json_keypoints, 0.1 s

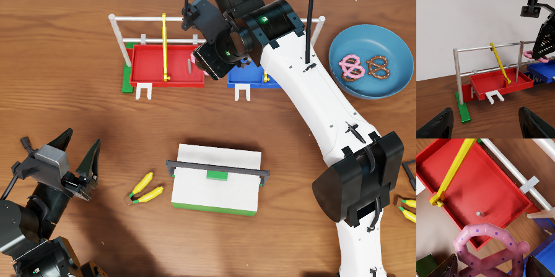R 448 38 201, 29 40 -87, 74 -67 -6, 50. L 256 255 239, 93 -36 -3, -36 -93 0, 51. Camera 28 32 901, 33 1 -94, 1 -100 -1
{"right": {"points": [412.6, -10.7, 305.2, 421.6, 61.0, 203.2, 473.8, 14.3, 199.1]}, "left": {"points": [144.5, 298.2, 243.1, 243.8, 222.2, 239.4, 269.1, 288.4, 239.1]}}

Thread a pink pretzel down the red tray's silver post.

{"right": {"points": [419.6, 9.7, 309.4, 438.1, 84.3, 211.2, 488.8, 39.2, 210.0]}, "left": {"points": [144.6, 298.0, 243.1, 243.8, 221.7, 239.3, 269.4, 288.4, 239.1]}}
